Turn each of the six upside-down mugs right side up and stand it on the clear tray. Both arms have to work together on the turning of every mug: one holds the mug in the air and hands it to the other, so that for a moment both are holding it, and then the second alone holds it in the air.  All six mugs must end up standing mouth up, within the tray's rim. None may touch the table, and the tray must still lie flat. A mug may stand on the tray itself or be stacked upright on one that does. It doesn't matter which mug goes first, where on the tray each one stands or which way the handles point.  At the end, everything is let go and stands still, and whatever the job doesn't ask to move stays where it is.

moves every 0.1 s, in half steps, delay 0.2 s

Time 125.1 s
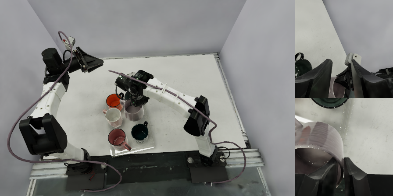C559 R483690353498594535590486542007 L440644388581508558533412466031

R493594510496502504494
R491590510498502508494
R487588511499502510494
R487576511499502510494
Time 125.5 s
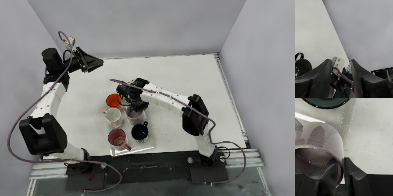C559 R484703352501594533589484542007 L440644388581508558533412466031

R489558509497502510494
R487534511499502510514
R489526509498502508514
R498520506496502504513
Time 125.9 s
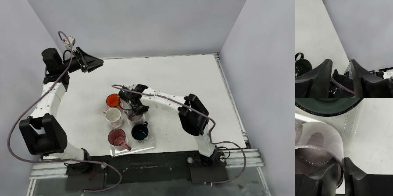C559 R483711353499594535590486541014 L440644388581508558533412466031

R504522500494500502500
R510522497492500500500
R510522497492500498500
R514524495492500498500
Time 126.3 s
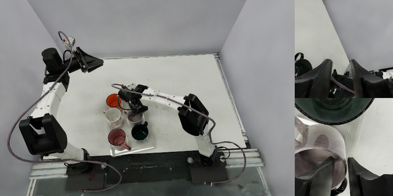C559 R481711354496593536590488541020 L440644388581508558533412466031

R514512495490500497500
R514502495490500495500
R516478495490500495500
R516454495490500495500
R528438498492506496500
R546432498490510495500
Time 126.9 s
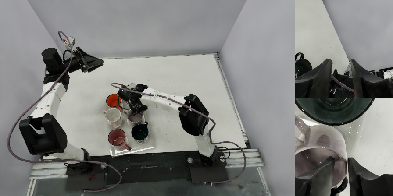C559 R480707355495593537591488541021 L440644388581508558533412466031

R576442502488518493507
R596448507488524493507
R584464505490522493505
R586478505490520493508
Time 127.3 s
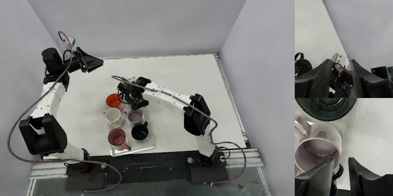C559 R487696357497593537594489533027 L440644388581508558533412466031

R592494505490520493508
R600504507488520491506
R612508508488522491508
R612506512488522493508
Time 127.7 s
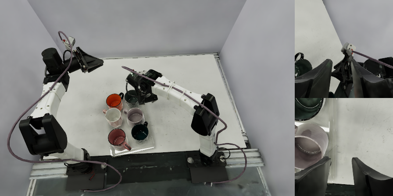C559 R496691360500593537596490525035 L440644388581508558533412466031

R610508510488520493505
R580512500488512493500
R578512498488512493500
R576516496486510493500
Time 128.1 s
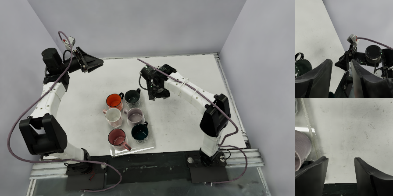C559 R511688365505593538599491511042 L440644388581508558533412466031

R582518496484512493500
R572516496486510493500
R563516491486508493500
R551520485484504493500
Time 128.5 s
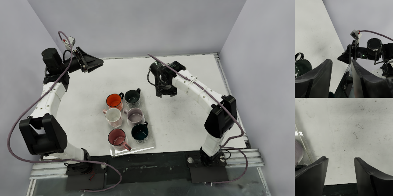C559 R520687368508592537600491501042 L440644388581508558533412466031

R547522483484504493500
R545522484484504493500
R545522484484504493500
R537522482484502495500
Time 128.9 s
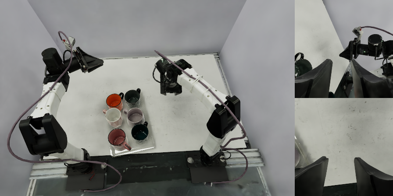C559 R525686369510592537600491496042 L440644388581508558533412466031

R535522482484502495500
R535522482484502495500
R535522480484502495500
R529522480484500495500
